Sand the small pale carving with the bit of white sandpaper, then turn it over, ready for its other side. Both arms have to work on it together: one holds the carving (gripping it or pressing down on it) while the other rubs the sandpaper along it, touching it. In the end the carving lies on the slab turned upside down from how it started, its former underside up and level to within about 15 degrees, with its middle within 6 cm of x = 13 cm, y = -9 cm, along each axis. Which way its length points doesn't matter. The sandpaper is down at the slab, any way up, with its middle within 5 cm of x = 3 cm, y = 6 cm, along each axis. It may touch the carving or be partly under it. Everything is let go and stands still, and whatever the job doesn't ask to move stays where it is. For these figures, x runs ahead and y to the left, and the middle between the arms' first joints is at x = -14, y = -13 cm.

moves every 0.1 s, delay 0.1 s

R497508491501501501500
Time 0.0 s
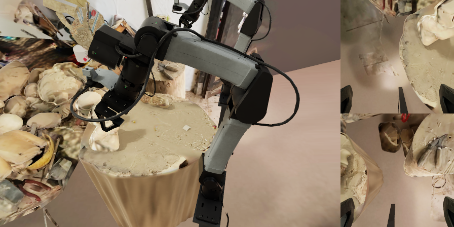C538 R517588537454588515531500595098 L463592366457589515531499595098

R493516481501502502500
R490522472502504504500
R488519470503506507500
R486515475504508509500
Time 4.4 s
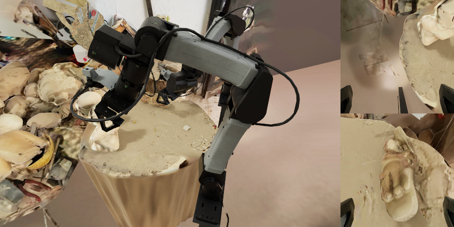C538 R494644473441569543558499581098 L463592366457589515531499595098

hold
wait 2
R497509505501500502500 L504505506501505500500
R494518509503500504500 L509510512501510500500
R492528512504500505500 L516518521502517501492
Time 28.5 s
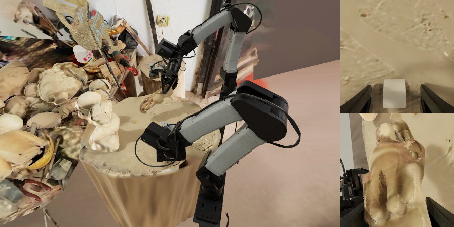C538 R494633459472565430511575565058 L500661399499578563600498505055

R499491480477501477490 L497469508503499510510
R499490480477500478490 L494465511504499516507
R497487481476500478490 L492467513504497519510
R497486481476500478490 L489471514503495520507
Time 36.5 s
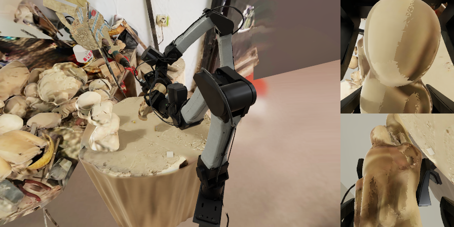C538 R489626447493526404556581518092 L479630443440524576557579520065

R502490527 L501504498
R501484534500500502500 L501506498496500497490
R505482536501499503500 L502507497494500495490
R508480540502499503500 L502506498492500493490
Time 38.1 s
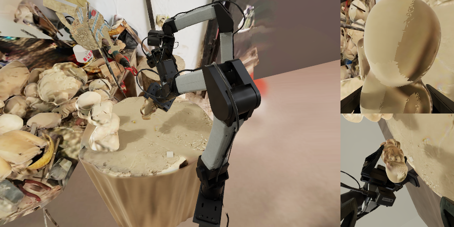C538 R492615479483542411545584531092 L481631444455567559579560491065

R500497503 L517524485473500475490
R500498501 L517521484473500475490
L519520483473500476490
L520520482473501476490
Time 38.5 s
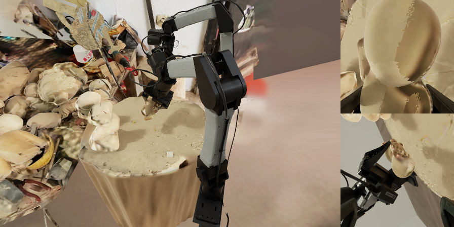C538 R493615479484544412545583533092 L482635444472587540589539479065

L521520480472501475490
L521520479472500475490
L521520478471500475490
L523519477471501475490
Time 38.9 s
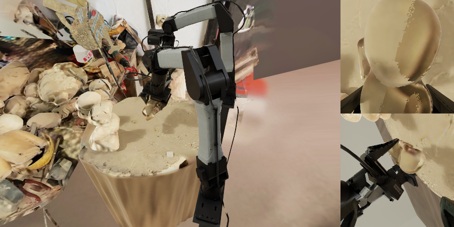C538 R493615479484544412545583533092 L483639445488597521594518472065

L523524476474501477490
L523525475478500480490
L523525475481500483490
L520518478485501486490
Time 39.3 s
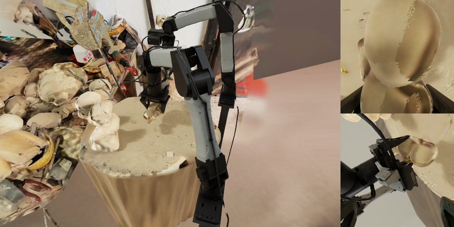C538 R493615479484544412545583533092 L484644444501600506596501471065

L517514483489501489490
L515511485491500491490
L514512486492500492490
L513515486492500492490
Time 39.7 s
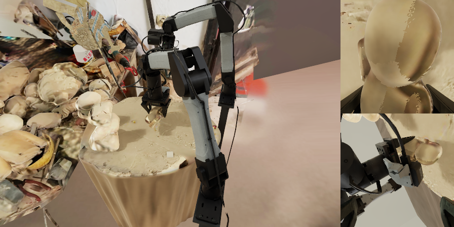C538 R493615479483544412545583533092 L486649442506600500595494470065

L514518485491500492490
L514519484491500492490
L514518484491500492490
L514514484491500492490
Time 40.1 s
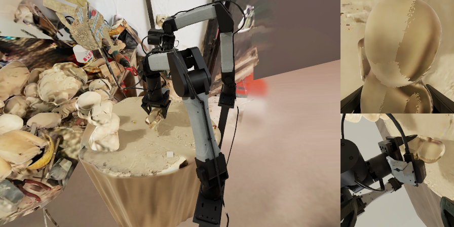C538 R493615479483544412545583533092 L486651443506600500595494470065

L514511485492500492490
L514510485491500492490
L514509484491500492490
L514509484491500492490
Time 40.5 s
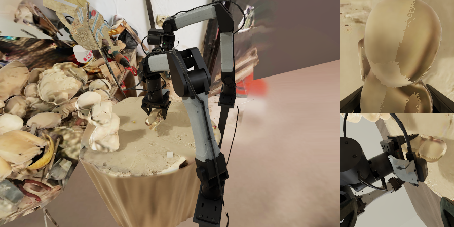C538 R493615479483544412545583533092 L486652443507600500595494470065

L513507484492500493490
L511503486493500494490
L508500489495500496490
L506500492496500497490
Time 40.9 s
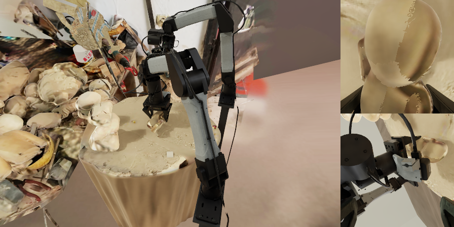C538 R493615479483544412545583533092 L489654440511599495595488471065

L503500496
L501500498
hold
L499499501
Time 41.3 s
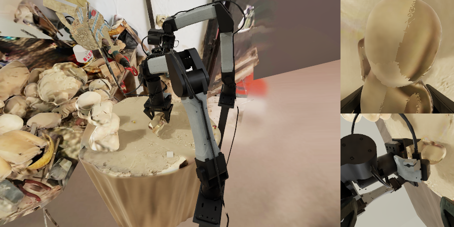C538 R493615479483544412545583533092 L490654438514599492595485471065

L499499502
L499499502
L499499502
L499499502
L499499502
L499499502
L499499502
L499504502
L499508501
L499512501
L499516500
L501514499
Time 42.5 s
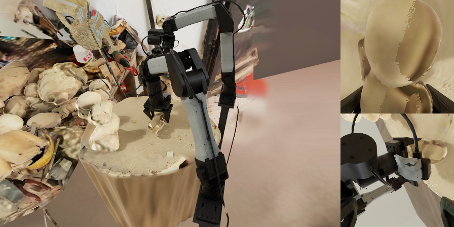C538 R493615479483544412545583533092 L489655439513599493595485471065

L501511498
L501507498500500500528
L501505498500500500528
L501505497500500500525
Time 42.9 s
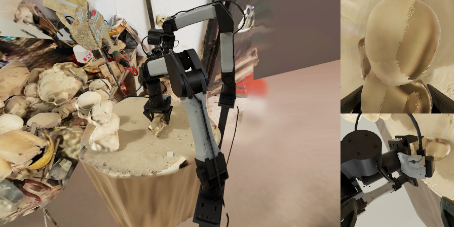C538 R493615479483544412545583533092 L489657439513599493595485471067

L501503498
hold
hold
L498488501
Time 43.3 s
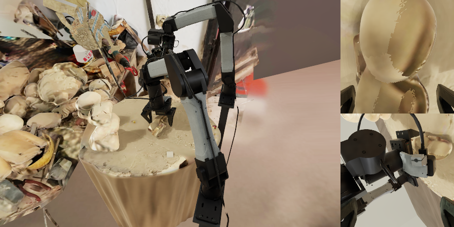C538 R493615479483544412545583533092 L490659439514599492595485471092

L497478501
L496461502
L494447503
L494440501
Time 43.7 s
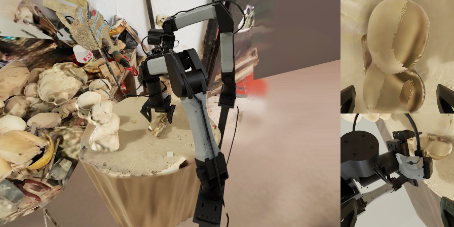C538 R493615479483544412545583533092 L489654440513599493595486471092

L496439496
L500457491497500499500
L503476489495500498500
L506494487494500497500
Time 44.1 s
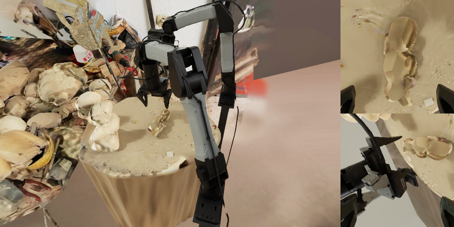C538 R493615479483544412545583533092 L486638443511599497595489471092

L504496491496500498500
L501497495
L500497497
L499497498
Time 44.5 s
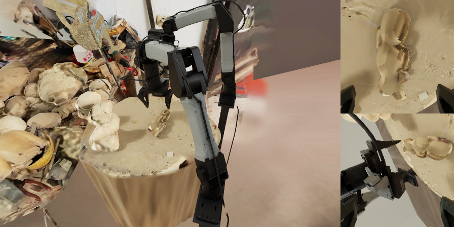C538 R493614479483544412545583533092 L487637441513599494595486471092

L499497499
hold
hold
hold
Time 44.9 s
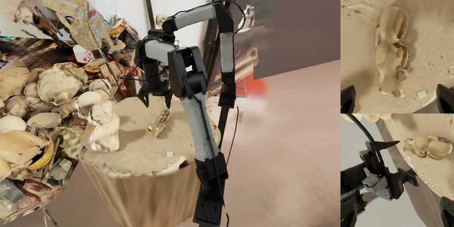C538 R493614479483544412545583533092 L487636440513599493595485471092

hold
hold
hold
hold
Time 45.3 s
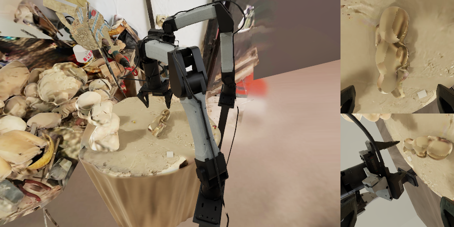C538 R493614479483544412545583533092 L487636440513599493595485471092

hold
hold
hold
hold
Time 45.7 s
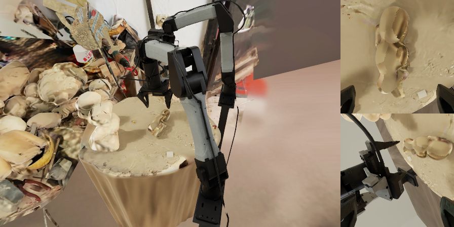C538 R493614479483544412545583533092 L487636440513599493595485471092

hold
hold
hold
hold
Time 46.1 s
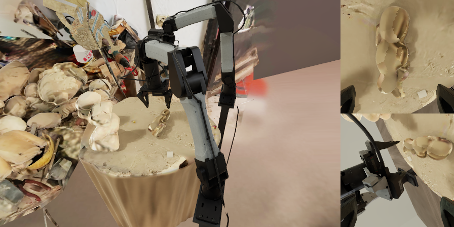C538 R493614479483544412545583533092 L487636440513599493595485471092

done
